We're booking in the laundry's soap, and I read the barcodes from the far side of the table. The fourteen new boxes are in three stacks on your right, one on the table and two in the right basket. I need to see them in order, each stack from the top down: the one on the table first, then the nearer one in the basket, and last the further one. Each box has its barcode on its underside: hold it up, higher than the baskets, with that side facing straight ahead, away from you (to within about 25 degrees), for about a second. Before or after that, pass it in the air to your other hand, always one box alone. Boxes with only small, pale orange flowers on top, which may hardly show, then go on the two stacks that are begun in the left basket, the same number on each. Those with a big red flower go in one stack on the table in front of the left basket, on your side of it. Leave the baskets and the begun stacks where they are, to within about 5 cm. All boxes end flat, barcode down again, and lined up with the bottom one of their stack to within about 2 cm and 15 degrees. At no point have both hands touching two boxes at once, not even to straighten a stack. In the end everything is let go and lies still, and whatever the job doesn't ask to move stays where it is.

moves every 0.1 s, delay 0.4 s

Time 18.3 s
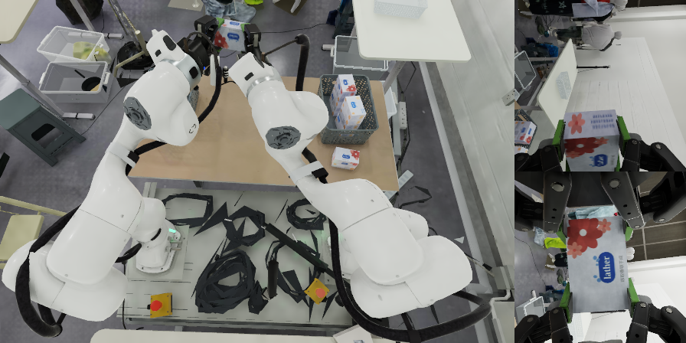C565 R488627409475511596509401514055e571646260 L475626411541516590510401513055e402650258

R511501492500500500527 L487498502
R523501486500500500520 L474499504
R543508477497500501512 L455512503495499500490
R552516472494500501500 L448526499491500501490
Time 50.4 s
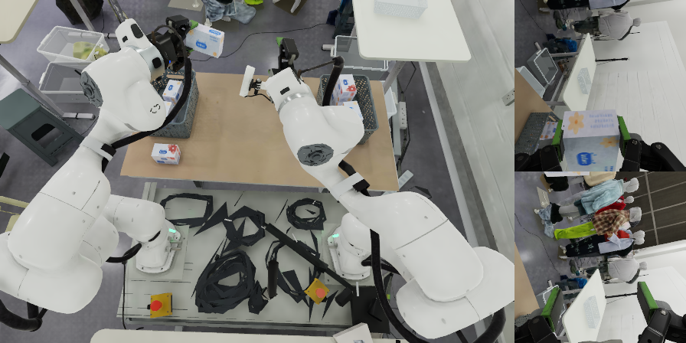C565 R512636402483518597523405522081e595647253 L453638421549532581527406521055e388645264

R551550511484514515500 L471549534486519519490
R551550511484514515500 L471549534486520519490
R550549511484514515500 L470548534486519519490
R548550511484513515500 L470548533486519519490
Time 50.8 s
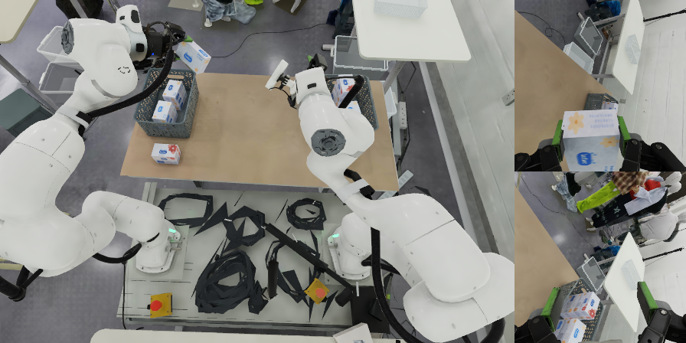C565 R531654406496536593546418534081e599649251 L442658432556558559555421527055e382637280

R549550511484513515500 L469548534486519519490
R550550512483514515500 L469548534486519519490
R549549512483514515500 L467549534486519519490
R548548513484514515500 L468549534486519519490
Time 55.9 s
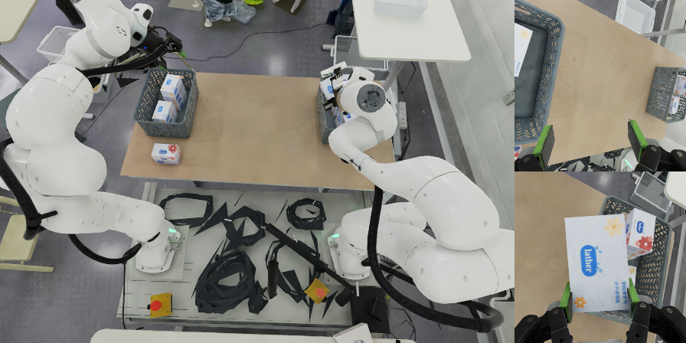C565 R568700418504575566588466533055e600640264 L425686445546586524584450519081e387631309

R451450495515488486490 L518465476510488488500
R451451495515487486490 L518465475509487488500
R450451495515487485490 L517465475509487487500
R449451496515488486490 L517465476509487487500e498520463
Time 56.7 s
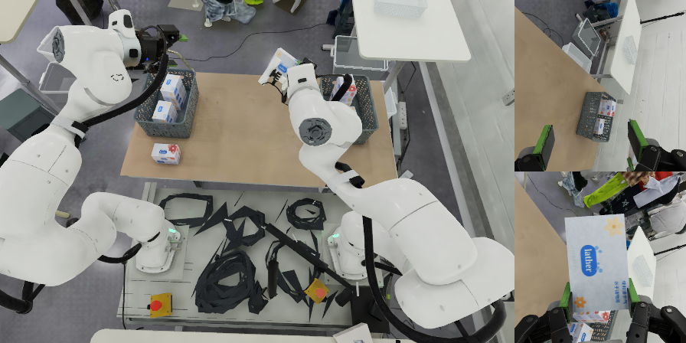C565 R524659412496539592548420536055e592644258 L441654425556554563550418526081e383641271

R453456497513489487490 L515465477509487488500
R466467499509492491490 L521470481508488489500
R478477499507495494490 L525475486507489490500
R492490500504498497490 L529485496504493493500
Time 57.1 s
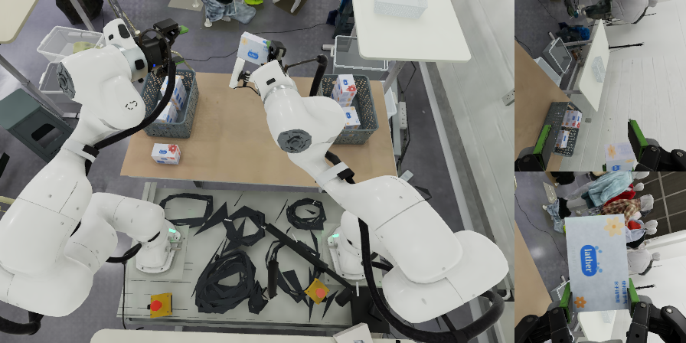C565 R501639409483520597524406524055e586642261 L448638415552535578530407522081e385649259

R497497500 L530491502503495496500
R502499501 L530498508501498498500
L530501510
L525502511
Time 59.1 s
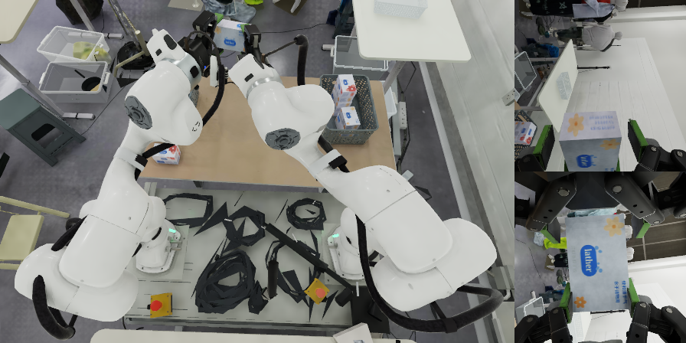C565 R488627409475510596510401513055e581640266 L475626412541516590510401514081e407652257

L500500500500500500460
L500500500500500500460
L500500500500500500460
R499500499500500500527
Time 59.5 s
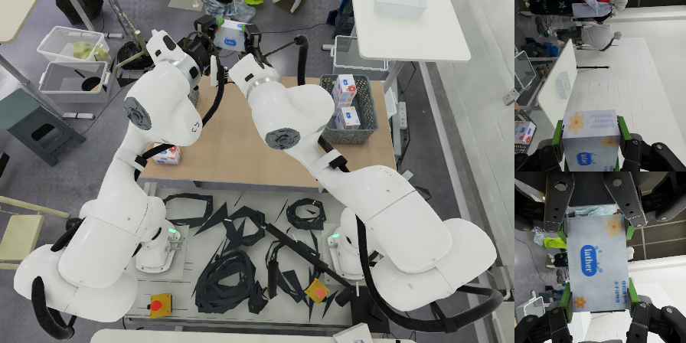C565 R488627409475510596510401513055e581640266 L475626411541516590509401513056e406652257

R499500499500500500527
R509500492500500500527 L488499502
R521501487500500500520 L476498504
R542510482497502502511 L458507508497504504490
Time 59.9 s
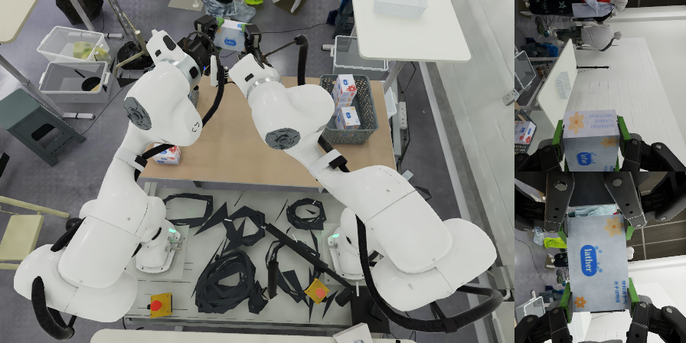C565 R488627409475510596510401513055e582641265 L475626411541516590509401513056e406652257

R552518480495503504500 L451518510495508507490
R555533491491507508500 L452536515490514513490
R552545503488510512500 L461547515487519517490
R548552514486513513500 L466552515485520518490
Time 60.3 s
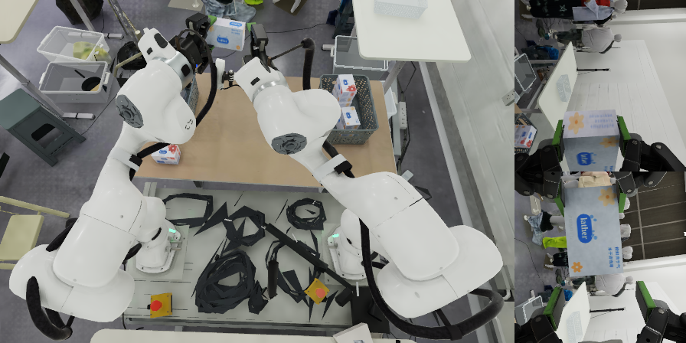C565 R492626406475510596510401512079e584642262 L470626413540516590509401514056e405652257

R546549514486512514500 L464549516486519518490
R546549512486512514500 L467550515486520518490
R546551512486512514500 L467549516485520518490
R547551513486512514500 L466549517485519518490
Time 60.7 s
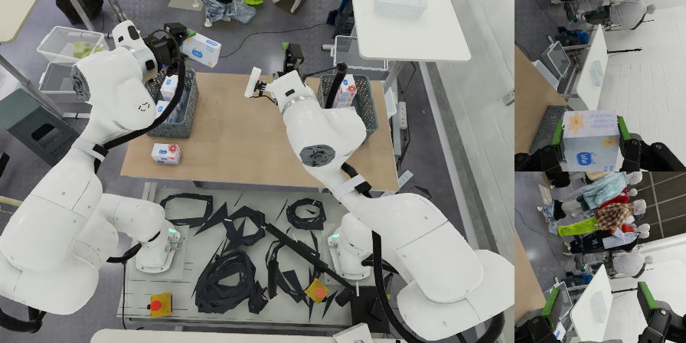C565 R513638402483518597524405522082e595648252 L451641418550536578530408523055e387647261

R545549513486512514500 L467550517486519519490
R545549513486512514500 L467549517486519519490
R545550513486512514500 L465549517485519518490
R545550514486512515500 L465548517485519518490
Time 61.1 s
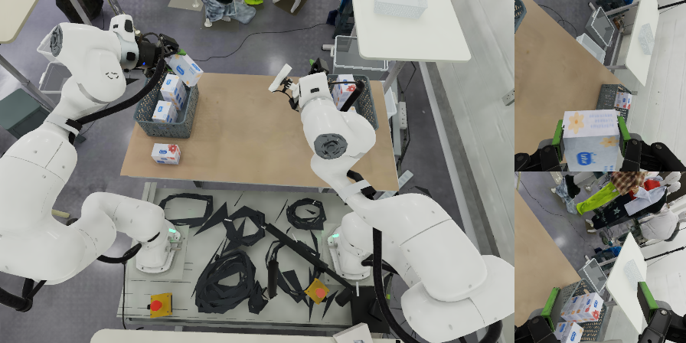C565 R532659408495535594548419533082e598649250 L436664424555565552561426528055e381639274

R545550514486512515500 L466549518485520518490
R544550514487511514500 L466550518486519519490
R544550514487511514500 L465550518486519519490
R544550514487511515500 L467551516487518517490
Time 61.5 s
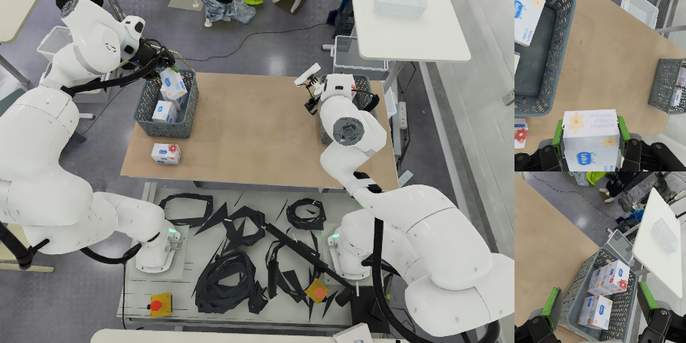C565 R552679412502552585571439536082e600648252 L421687431543587522585452521055e384632296

R544549514486511515500 L469552515487516516490
R543550514486511514500 L477550512491512512490
R542551514487511514500 L485545509494509508490
R535550513489509512500 L494530504498505503490
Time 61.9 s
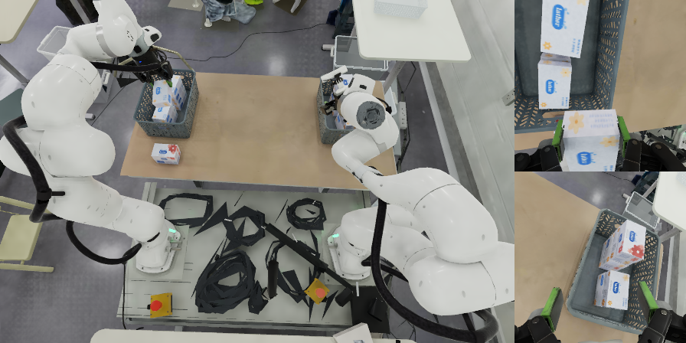C565 R571700417504568573588463530082e601642260 L406710437519598493598481502055e389631323

R531549511490507511500 L498520502
R517537507494504507500 L501513501
R508526505497502503500 L501513500
R500512501 L501508501
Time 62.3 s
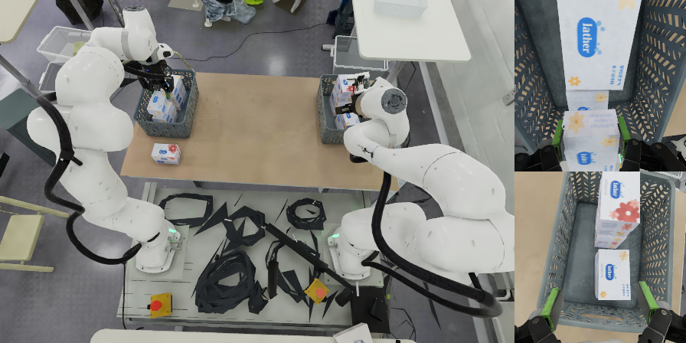C565 R591723423499582557598490516082e604635277 L395733442497597477599499484055e394637342

R500506499 L501502501
L502498502
L502498501
L502499501
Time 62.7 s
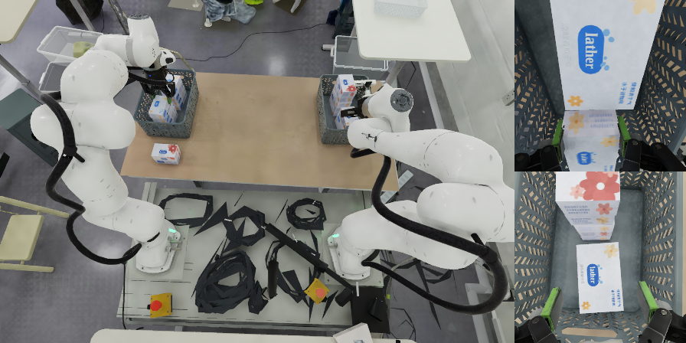C565 R598737425495586550599500511082e606632289 L394739442496597476599500484055e395637343

hold
hold
hold
R500508500 L500499500499500500526
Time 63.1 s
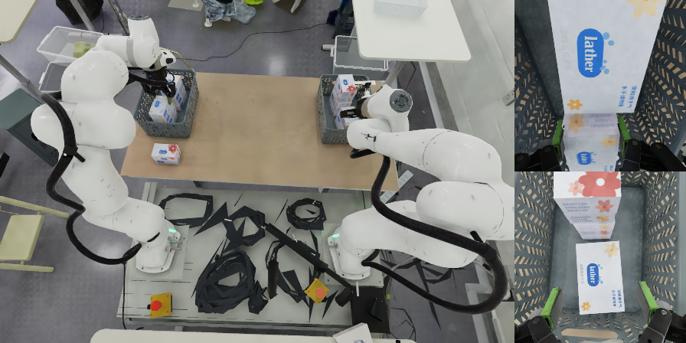C565 R598737425495586550599500511082e606632290 L395739442496597477599500484055e395637344

R500515500 L500499500499500500526
R500521500 L500490500500500500526
R499522501 L500483500500500500521
R499519500 L500478499500500500513
R499516501 L499481499500500501505
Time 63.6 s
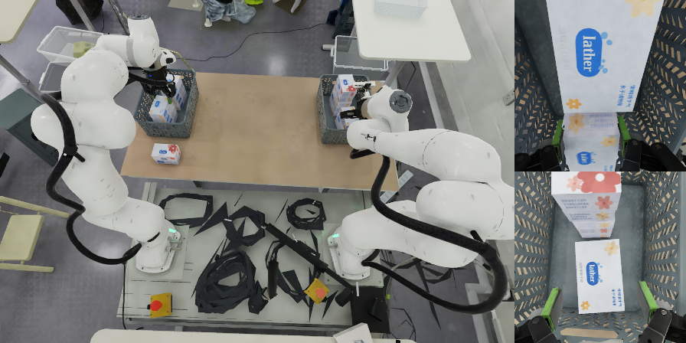C565 R598739425495587550599500511082e606631291 L395739442497597476599499484058e395637344

R500508501 L499492499
R500502501 L500498499
hold
hold
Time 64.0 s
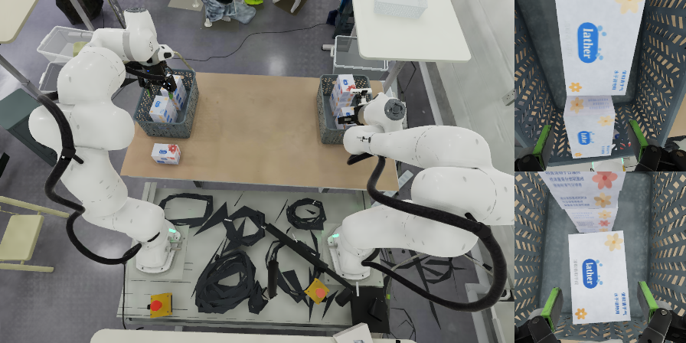C565 R598747424495587550599500511082e605631298 L395732443497597477599499483081e394637342

hold
R499499500501500500460 L505491496502496496500
R499499500501500500460 L512480492504492493500
R500499500500500500460 L517468487507489489500
R500499500500501500460 L519465485508489488500
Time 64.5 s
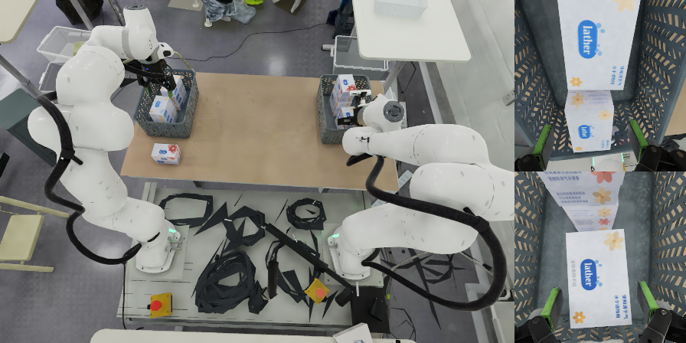C565 R598749424495586550599500511082e605630300 L395731442497597477599500483081e394636341

R499486500500500500460 L520467486509488487500
R496474499501499499460 L520468486509488488500
R485454497504496496460 L520467486508488488500
R476445495506493492460 L521467486508488487500
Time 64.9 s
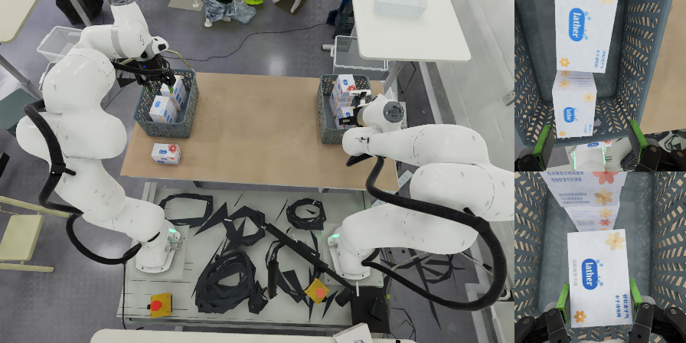C565 R598748425495586551599500511057e605631298 L400721439510598484599489495081e392634333

R462444493509491489490 L521467487508488487500
R457447493511489487490 L520468486509487488500
R452450493512488486490 L521467486508487488500
R453452492512488486490 L521466487508488488500
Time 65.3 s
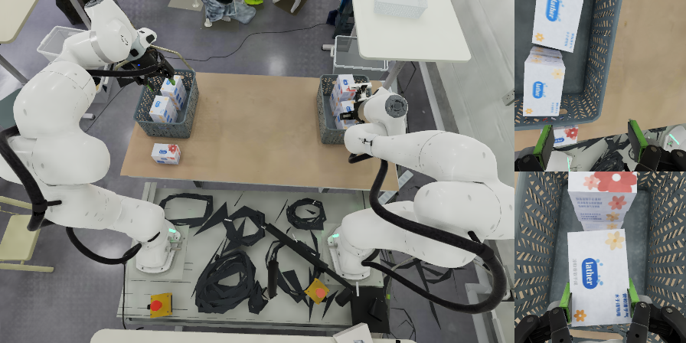C565 R594735424496584554599495515055e604632288 L409707434529596499595471510081e388631315

R453451493513488486490 L520467487508488487500
R452451494513487486490 L520466487509488487500
R452452494512487486490 L520467486509488488500
R452450494512488486490 L520467487508487488500
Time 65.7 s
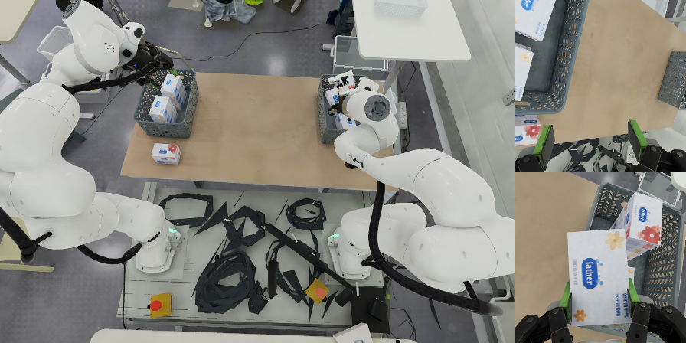C565 R575713422500575566591473530055e600637271 L417692429544588517585453522081e384632298

R451450493512488486490 L520467487508487488500
R451450493513487486490 L520467487509488488500
R451450494513487487490 L520466486509488488500
R450450494512487487490 L520467487508487487500
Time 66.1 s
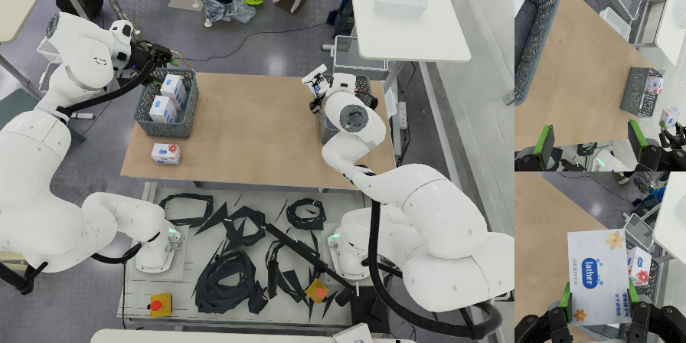C565 R555692419500561579576449540055e597641262 L426677424555576535570435529081e381636282

R450450494512487486490 L519467487508487487500
R450450495512487486490 L518467487508487488500
R450451495512487486490 L518466487508488488500
R449450495513486486490 L519466488508488488500
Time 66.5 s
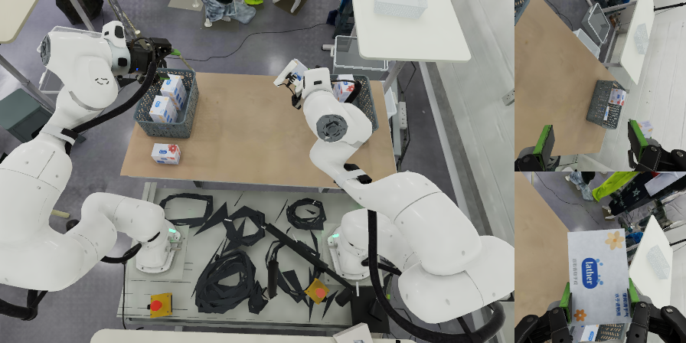C565 R534672416494546589555427541055e595643259 L434662419559560554552420532081e381643268

R449450496513486487490 L519467488508487488500
R449450496512486487490 L518467488508487488500
R451453496511487487490 L519467488508487488500
R454454495511488488490 L519468489508488488500
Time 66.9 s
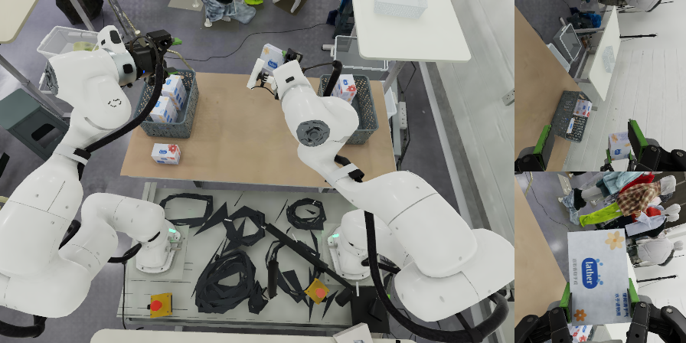C565 R513651413485532594529411535055e592641262 L442647414557542570530409529081e383650257

R466468497508491492490 L524473494506490490500
R477478499505494495490 L527477498505491492500
R490491500502498497490 L529485504503494495500
R496495500 L530490507503496497500e523493510
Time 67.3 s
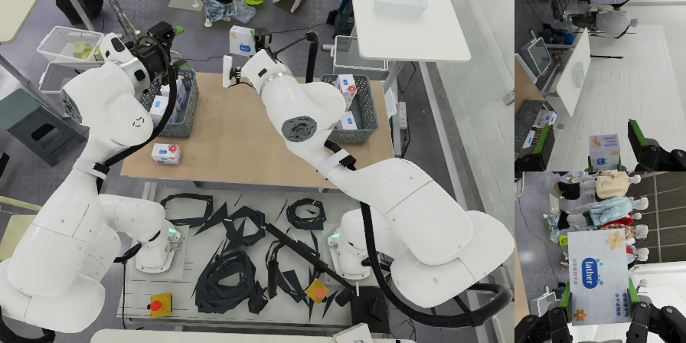C565 R492631410471520594504402522055e589638269 L450633408549523584509403522081e389655251

L529496509
L528497510
L525499509
L521498509
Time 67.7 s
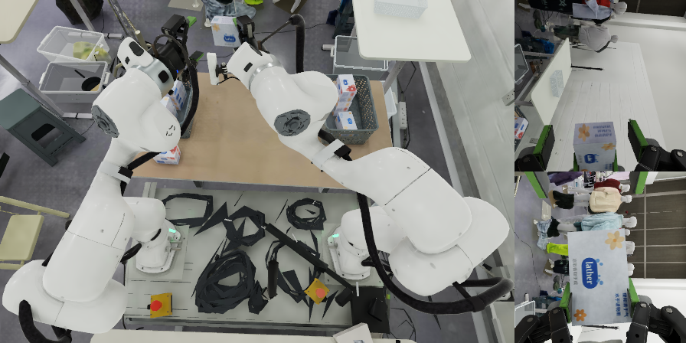C565 R484623409466516593496401516055e588636274 L462625408542513590498401516081e401656251

L511498505
L503498502
L498499500
hold
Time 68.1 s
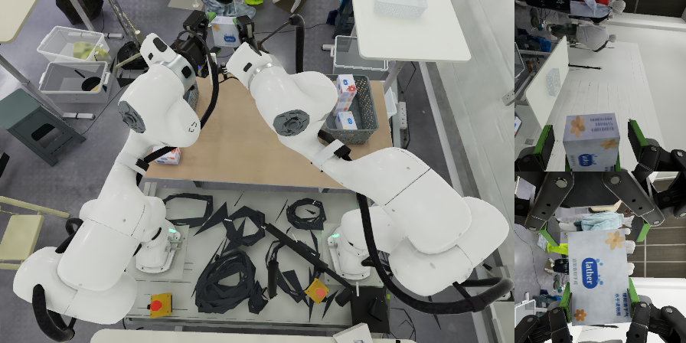C565 R484623409466516593496401516055e588636274 L473624411542512590497401515081e406653256

hold
hold
hold
hold
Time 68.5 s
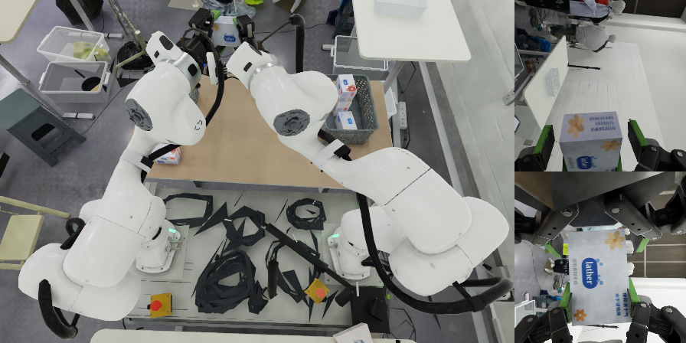C565 R484623409466516593496401516055e588636274 L475624412541512590497401515081e408652257

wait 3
L499500499500500499460
L499500498500500499460
L499500498500500500460
L500499499500500500460
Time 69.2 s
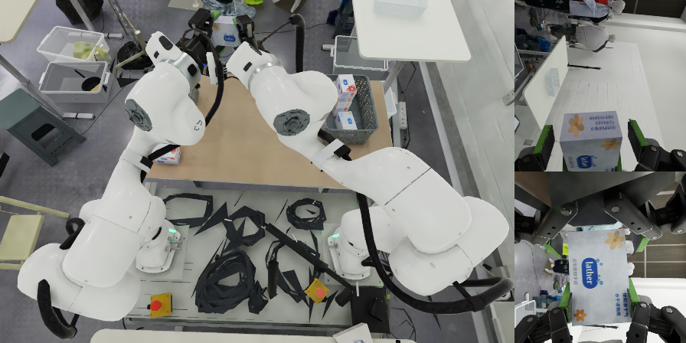C565 R484623409466516593496401516055e588636274 L475624412541512590496401515081e408652257

L500500500500500500460
L500500501499500500460
L500500501499500500460
R499500499500499500527 L500500501499500500460
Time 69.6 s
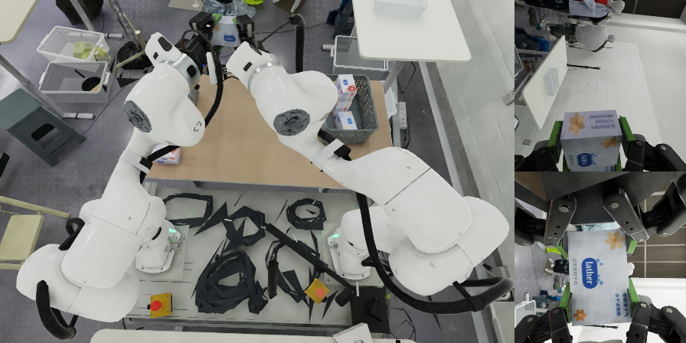C565 R484623409466516593496401516055e588636274 L475624411541512590496401515062e407652257

R499500498501499500527
R511499491500500500527 L487501503
R525498486500501500520 L475502505
R547506480497504502512 L458512511498505505490
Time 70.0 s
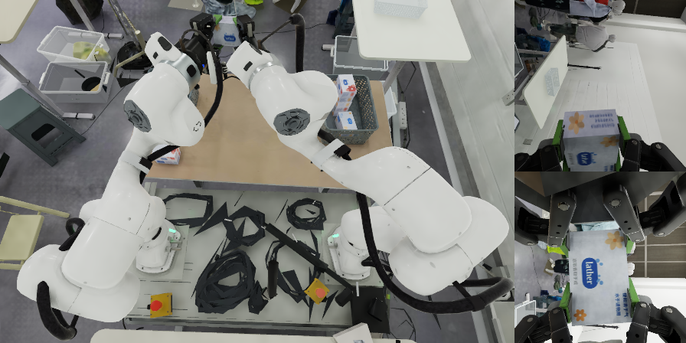C565 R484623410466516593497401516055e588636274 L475624411542512590496401515055e408653256

R558517480494506505500 L452522516496510509490
R559538492489511509500 L455537526491516514490
R552550504486514512500 L466544530489520518490
R547559515484516512500 L472546531487522520490
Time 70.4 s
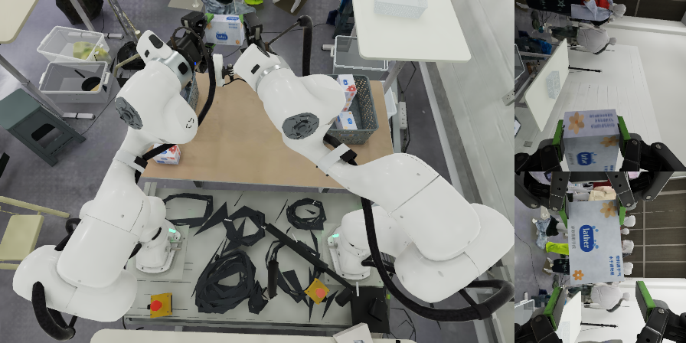C565 R491622406467516593497401515080e592637269 L467625413541514590497401516055e404651258

R547554515485516513500 L470543533488521520490
R548554512484517513500 L471544532488521520490
R547555511485517513500 L473545533488521520490
R547555512485517513500 L472545533487521520490
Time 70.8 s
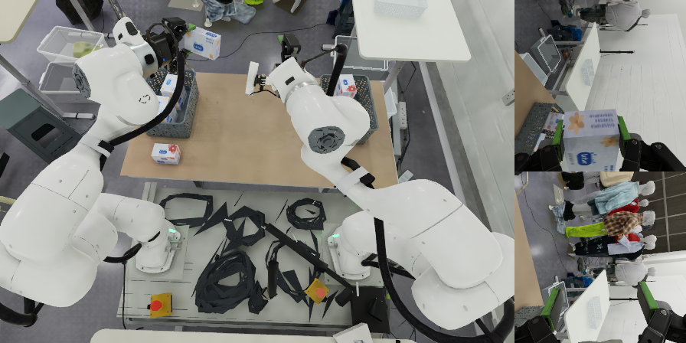C565 R513638404480527594515406531082e601643258 L450642424555536576524407527055e386643267

R547555513485517513500 L471544534487521520490
R547555512484516513500 L472544533487521520490
R545555513484516514500 L472544533488521520490
R546556514485516514500 L471544534488521520490
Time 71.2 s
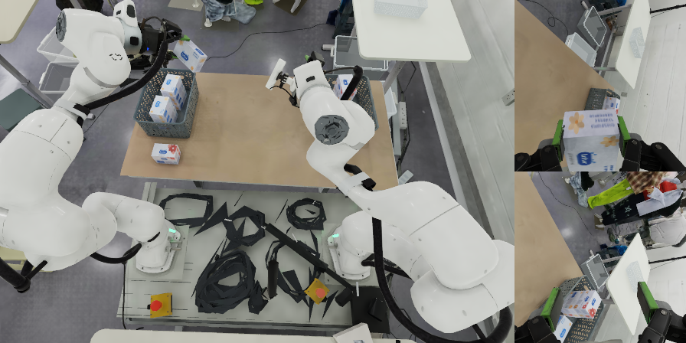C565 R533661410495546589542420543082e601645257 L437663437559565549559425530055e385634288

R545555514485516513500 L470544534487520520490
R545554513485516513500 L469544534487520521490
R545554514484516513500 L470544534488521521490
R545555513484516513500 L471546533488521520490
